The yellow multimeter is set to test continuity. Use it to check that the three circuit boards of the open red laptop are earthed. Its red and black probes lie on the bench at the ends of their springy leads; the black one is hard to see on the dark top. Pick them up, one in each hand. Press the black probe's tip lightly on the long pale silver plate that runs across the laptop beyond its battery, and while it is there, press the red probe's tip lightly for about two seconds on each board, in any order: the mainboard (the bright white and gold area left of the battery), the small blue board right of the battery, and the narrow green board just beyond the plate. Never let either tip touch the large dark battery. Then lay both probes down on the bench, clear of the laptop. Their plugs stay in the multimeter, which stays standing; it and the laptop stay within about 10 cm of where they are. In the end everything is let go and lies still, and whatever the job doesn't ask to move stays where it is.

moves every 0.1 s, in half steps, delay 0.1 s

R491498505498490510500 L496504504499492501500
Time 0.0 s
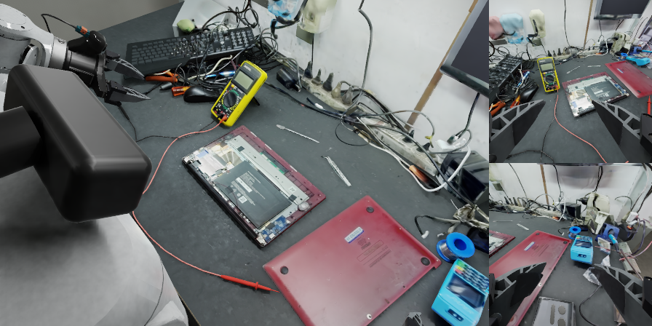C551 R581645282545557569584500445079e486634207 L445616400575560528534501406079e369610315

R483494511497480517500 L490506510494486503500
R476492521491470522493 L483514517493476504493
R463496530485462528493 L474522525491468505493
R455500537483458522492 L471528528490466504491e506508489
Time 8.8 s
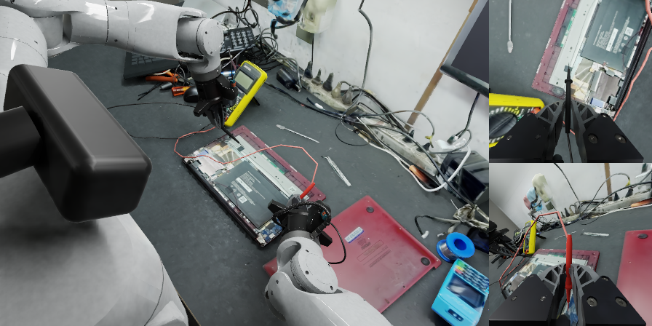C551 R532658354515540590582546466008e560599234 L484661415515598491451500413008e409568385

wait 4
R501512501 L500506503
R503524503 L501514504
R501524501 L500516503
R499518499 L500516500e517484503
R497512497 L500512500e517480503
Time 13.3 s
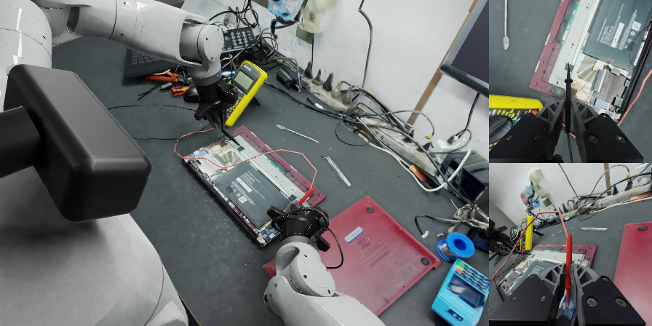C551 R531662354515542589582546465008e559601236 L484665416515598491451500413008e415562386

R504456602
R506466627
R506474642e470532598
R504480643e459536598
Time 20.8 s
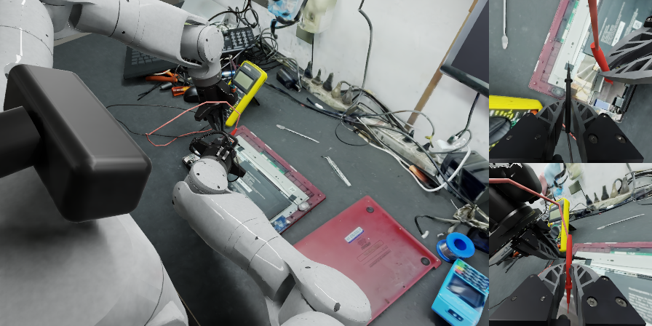C551 R488662400515541590582545465008e527619281 L484666416515598491451500413008e417560386

R506488506
R506488506
R506488506
R504490504
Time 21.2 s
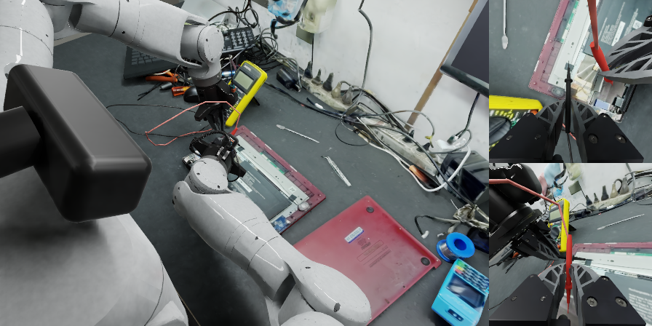C551 R488661400515541590582545465008e527619281 L484666416515598491451500413008e417560386

R503492503
R501496501
hold
hold
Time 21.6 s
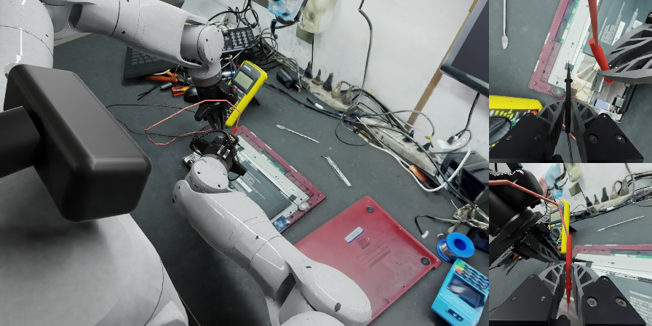C551 R488660400515541590582546465008e527619281 L484666416515598491451500413008e417560386

hold
hold
hold
R500502503
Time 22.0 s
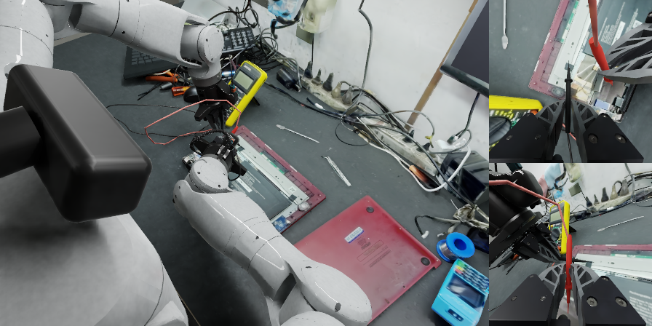C551 R488660400515540590582546465008e527619281 L484666416515598491451500413008e417560386

R500506503
R501508501 L500502500
R497510500
R497510500
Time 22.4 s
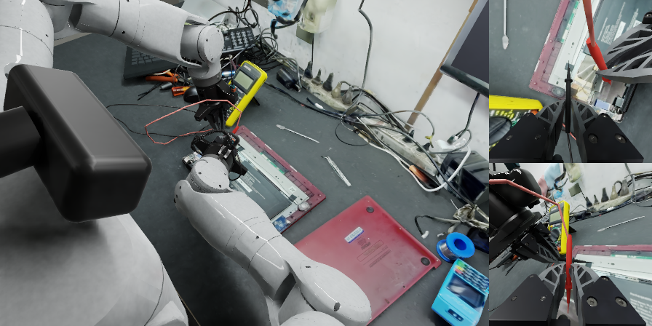C551 R489661401516540590582546466008e527619281 L484666416515598491451500413008e417560386

R496510499
R499508499
R496506499
R497504500
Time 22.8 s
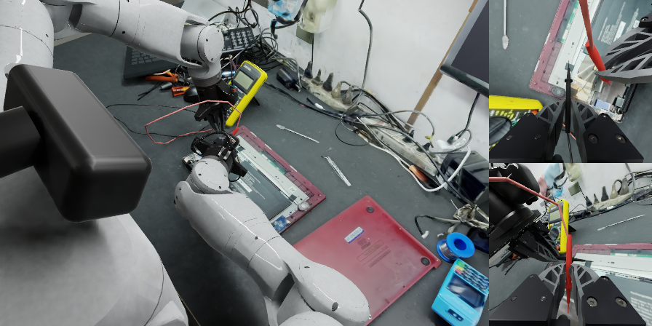C551 R488662401515540590582546466008e526620281 L484666416515598491451500413008e417560386

R499504499
R499506499
R499506499 L501502499
R499504499
R499504499
R499504499
R499504499
R499504499
R499504499
R499504499
R499504499 L500500500
R499504499
R499504499 L500502500
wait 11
R499482499 L500486500
R500462497 L500474500
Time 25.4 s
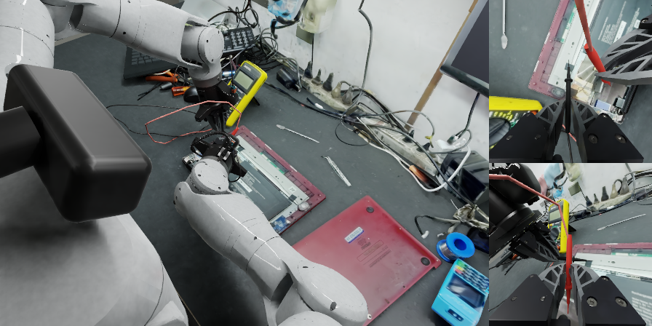C551 R488662400516541590582546465008e528619280 L484666416515598491451500413008e416559386

R508454473490486493494 L491464505501498499492
R519452451483476488494 L481462510501494496492
R532464433481470483494e582468452 L457478519499484490492
R528478423479464481494e575468445 L439494526499478484492
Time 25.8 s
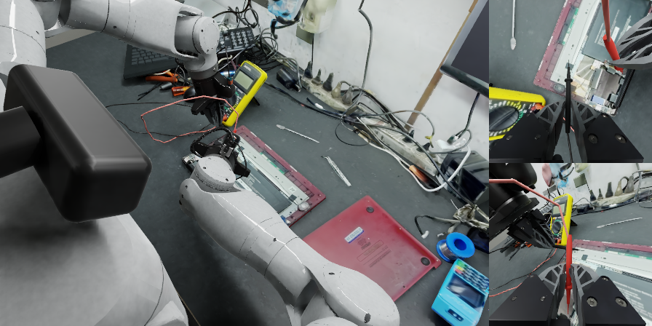C551 R489658392507550586589537471008e536615277 L481660417518598492454501411008e411559384

R527488416478464483494 L427508528497474483492
R527488416476466481494 L433510526496474482492
R524492413476464481494 L434510527499472482492
R523492414478464480494 L433512528499472482492
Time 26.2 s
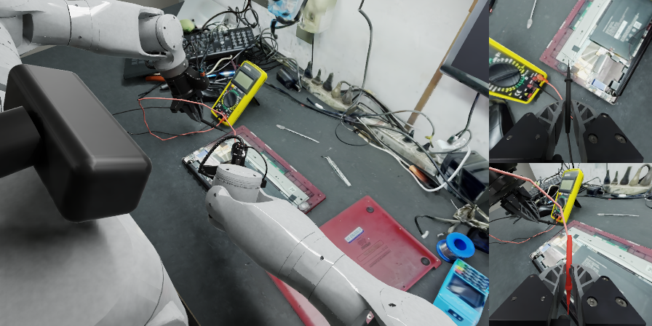C551 R492659373492567574597521491008e549608267 L467662423530595495471504405008e394567378

R524496410478464480494e539464454 L437512524496474482492
R519498407476464481494e531470454 L437510527497472483492
R520502403476466481494 L439508529499472482492
R520502403478464480494 L439510529498472480492
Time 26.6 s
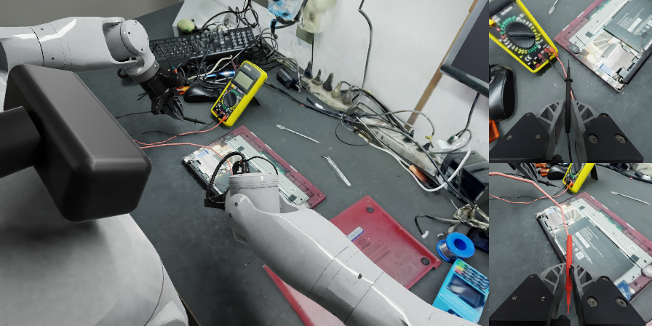C551 R496662349484584553598507518008e558599257 L452665428544590501492505400008e380580367

R520506397476462481494 L439510529499472482492
R522508396476464481494 L440512527499472482492
R525510393475464480494e522438482 L440512527499474482492
R521512389475464480494e519434488 L440514527497472483492
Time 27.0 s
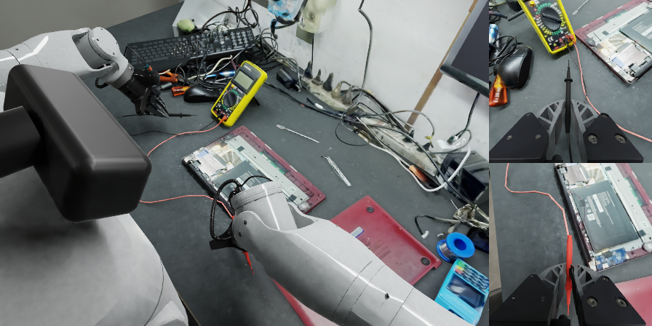C551 R499666325484594529590502544008e563589252 L440667433554583509512503401008e374588359

R528512387476462478494 L446516527499474484492
R525514382475462480494 L450520526499476484492
R520520397479468481494e507424519 L467526515499484490492
R517526411485472484494e500446525 L483530508499492496492
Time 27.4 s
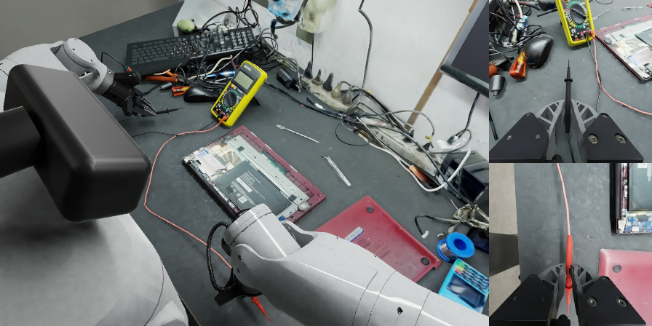C551 R503671301492599508576501565008e565579252 L431671438560578517527500404008e373592355

R504532449492484491494 L497528503
R493534481 L499528501
R493522501 L500518500
R496512504e494474534 L500512500
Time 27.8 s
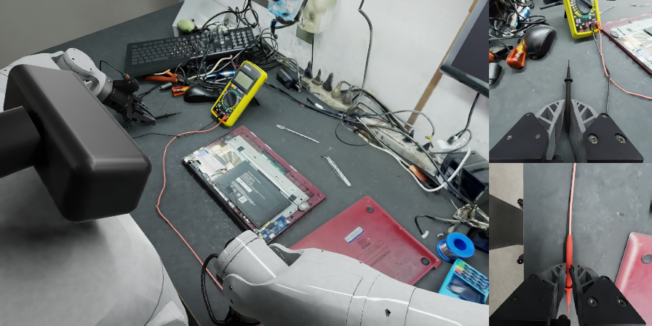C551 R503677293495600503571501570008e564574256 L430676438561578517528500404008e374594355

R500502508e494466531 L501506501
R510496510
R504496510
R500496508
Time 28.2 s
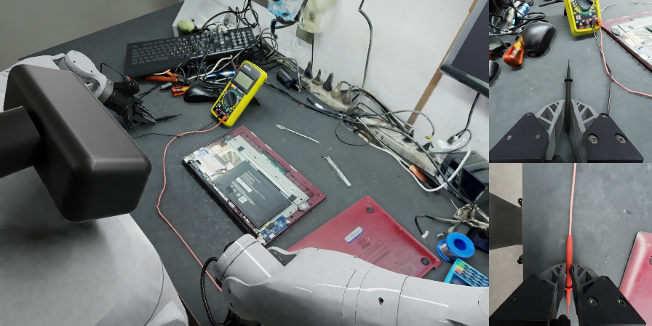C551 R503678293495600503571501570008e564572259 L430677438561578517528500404008e374594356

R500496508
R500496508
R500496506
hold
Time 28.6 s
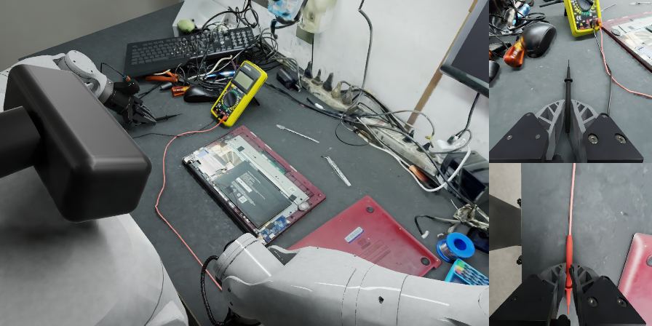C551 R503678294496600504571500570008e564572259 L430677438561577518528500404008e374594356

hold
hold
hold
R500500500500500500521 L500500500500500500520
R500500500500500500521 L500500500500500500520
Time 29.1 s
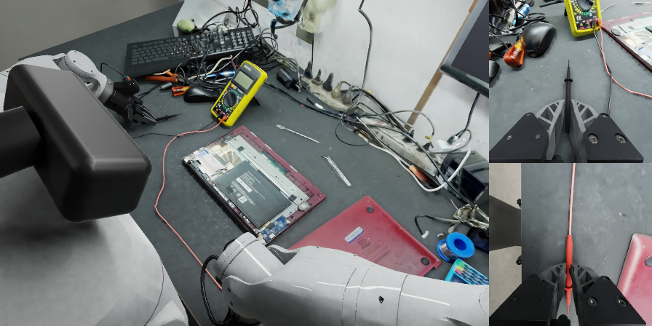C551 R503678294496600504571500570012e564572259 L430677438561577518528500404012e374594356

R500500500500500500515 L500500500500500500515
hold
hold
hold
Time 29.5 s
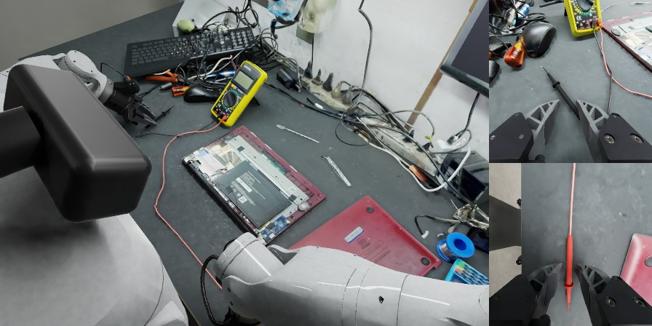C551 R503678294496600504571500570027e564572259 L430677438561577518528500404026e374594356

hold
R500486500500500500508 L496486499500500500509
R500472500500500500508 L490472498500500500509
R521452513500500500505e497432497 L485454495500500500505
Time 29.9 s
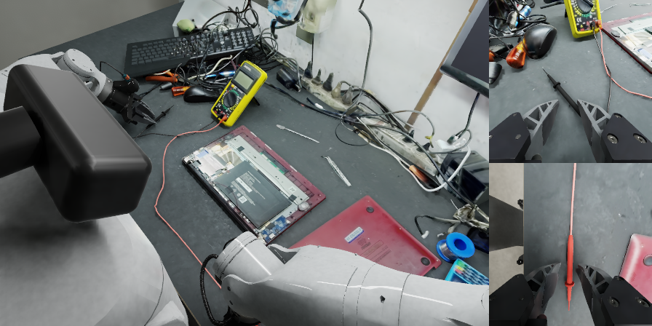C551 R503676294495600504571501570032e564570259 L430675438561577518528500404032e374594355

R541438525e493406490 L479444493
R550442532 L480446494
R541452525 L485456495
R521474513e492458497 L490478496
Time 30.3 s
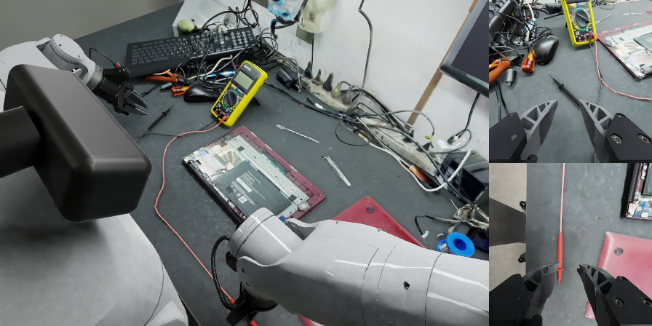C551 R509664298494600503571502571035e563556257 L426664437561577518528500404035e371591352

R511492509e493474507 L497494497
R506502500 L499502496
L499502496
L499502496
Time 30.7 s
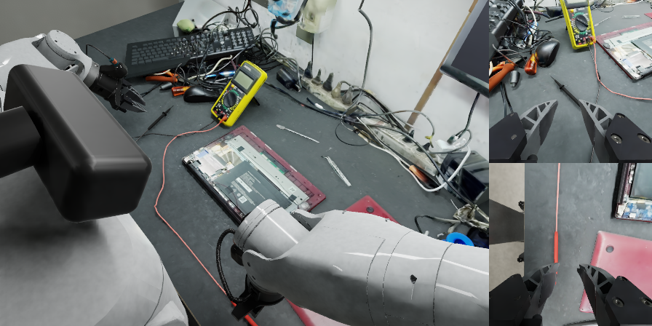C551 R510663299495600504571501570035e562553256 L426663437561577518528500404035e370591351

hold
hold
hold
hold
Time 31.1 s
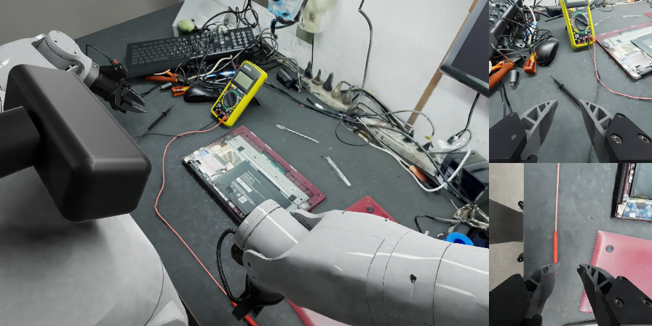C551 R511663299495600504571501570035e562553256 L426663437561577518528500404035e370591351

hold
hold
hold
hold
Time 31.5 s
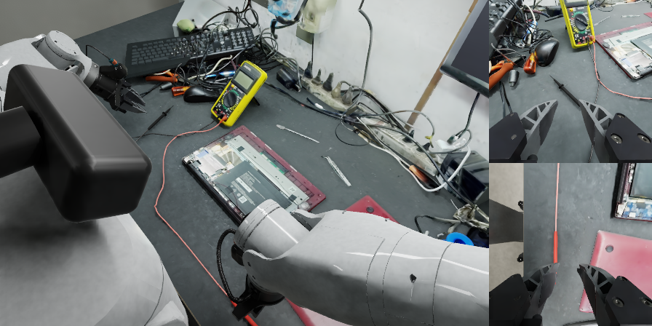C551 R511663299495600504571501570035e562553256 L426663437561577518528500404035e370591350

hold
hold
hold
hold
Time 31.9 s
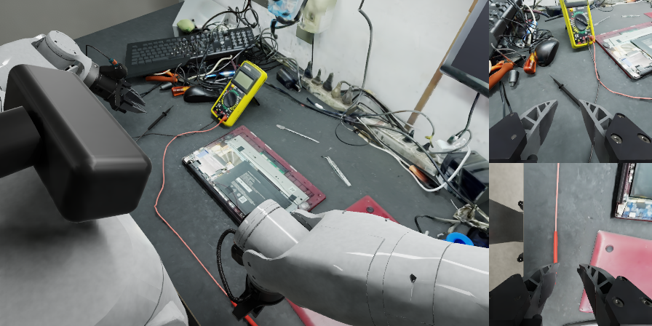C551 R511663299495600504571501570035e562553256 L426663437561577518528500404035e370591350

hold
hold
hold
hold
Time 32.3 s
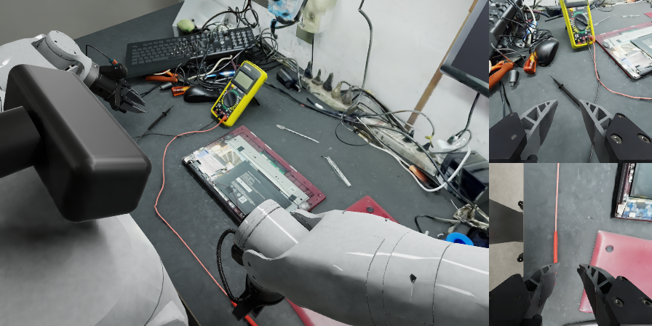C551 R511663299495600504571501570035e562553256 L426663437561577518528500404035e370591350

done
